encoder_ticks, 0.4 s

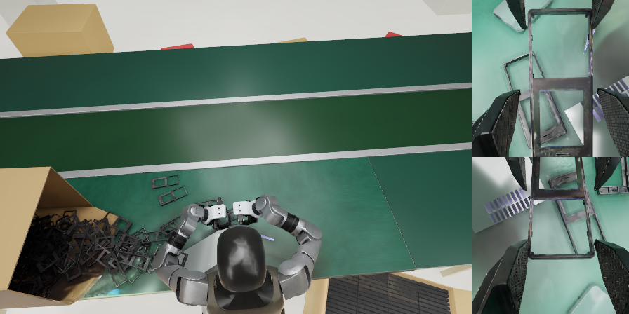R joints -58 -40 41 -16 6 57 63, 282 -21 99, 12 53 -84, 99 0 13, 51. L joints -41 43 -27 -6 -5 28 -69, 284 39 83, 9 -72 -69, -99 0 -13, 62. Camera -130 23 1117, 57 -3 -82, -8 -100 -1
1393,1592,2516,1864,2115,2701,2763,51,1581,2533,1742,1979,1996,2371,1261,62

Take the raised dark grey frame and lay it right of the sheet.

1403,1585,2508,1856,2117,2700,2762,40,1593,2565,1768,1954,1978,2374,1246,62
